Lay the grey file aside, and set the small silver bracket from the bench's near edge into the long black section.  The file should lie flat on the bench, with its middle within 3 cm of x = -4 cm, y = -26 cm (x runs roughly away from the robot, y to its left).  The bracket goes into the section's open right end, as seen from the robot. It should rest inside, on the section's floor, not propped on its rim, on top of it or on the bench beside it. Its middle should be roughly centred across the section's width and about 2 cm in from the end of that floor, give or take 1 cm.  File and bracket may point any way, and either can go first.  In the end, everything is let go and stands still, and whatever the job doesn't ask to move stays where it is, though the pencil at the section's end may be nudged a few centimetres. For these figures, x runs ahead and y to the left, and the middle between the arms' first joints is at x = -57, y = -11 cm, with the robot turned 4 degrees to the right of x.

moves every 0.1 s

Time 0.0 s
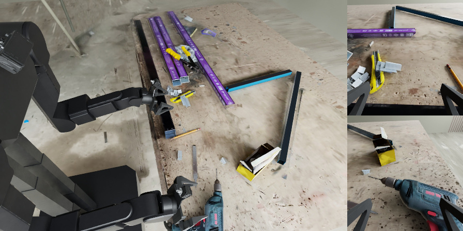C550 R522666299591536522523502403099e407663262 L496666413590537523524501403099e377663395

R500499503498498501493 L499499503
R500500506497496503493 L498500507
R500495514494492504488 L496500516
R502489519491489505492 L494499522
R504484522489487504490 L491497530
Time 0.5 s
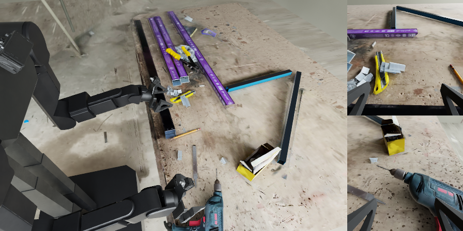C550 R520668305582549528534496406083e412663260 L495665417590537522523500403099e376662399

R505484523489487504494 L491497530
R503488521489487505493 L492497530
R503490519489486506500 L491497530
R503492517489486506495 L491497528
R504493517489487506500 L491498527
